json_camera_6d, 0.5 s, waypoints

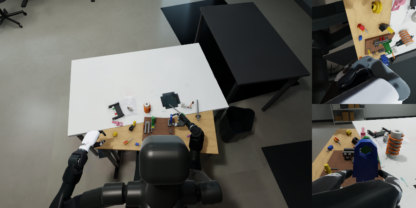R 113 113 1309, -95 13 29, 5 -85 52, 47, tips -22 99 166, -25 164 181, -27 98 112, -47 103 114, -64 103 107. L -318 212 1136, 72 21 66, 5 -97 26, 25, tips 47 110 158, 49 160 162, 42 111 103, 62 113 95, 77 117 89. Camera 1272, 0 -52 -85
{"right": {"position": [0.113, 0.113, 1.309], "rotation": [-0.318, -0.510, -0.799, 0.046, -0.850, 0.524], "gripper": 0.047, "thumb": [-0.022, 0.099, 0.166], "index": [-0.025, 0.164, 0.181], "middle": [-0.027, 0.098, 0.112], "ring": [-0.047, 0.103, 0.114], "little": [-0.064, 0.103, 0.107]}, "left": {"position": [-0.318, 0.212, 1.136], "rotation": [-0.687, 0.154, 0.710, 0.049, -0.965, 0.257], "gripper": 0.025, "thumb": [0.047, 0.110, 0.158], "index": [0.049, 0.160, 0.162], "middle": [0.042, 0.111, 0.103], "ring": [0.062, 0.113, 0.095], "little": [0.077, 0.117, 0.089]}}

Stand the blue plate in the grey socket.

{"right": {"position": [0.107, 0.116, 1.324], "rotation": [-0.277, -0.534, -0.799, 0.059, -0.839, 0.540], "gripper": 0.000, "thumb": [-0.022, 0.098, 0.166], "index": [-0.025, 0.164, 0.181], "middle": [-0.027, 0.098, 0.112], "ring": [-0.047, 0.103, 0.114], "little": [-0.064, 0.103, 0.107]}, "left": {"position": [-0.318, 0.212, 1.136], "rotation": [-0.687, 0.155, 0.710, 0.049, -0.965, 0.258], "gripper": 0.031, "thumb": [0.047, 0.110, 0.158], "index": [0.049, 0.159, 0.162], "middle": [0.042, 0.111, 0.103], "ring": [0.062, 0.113, 0.095], "little": [0.077, 0.117, 0.089]}}
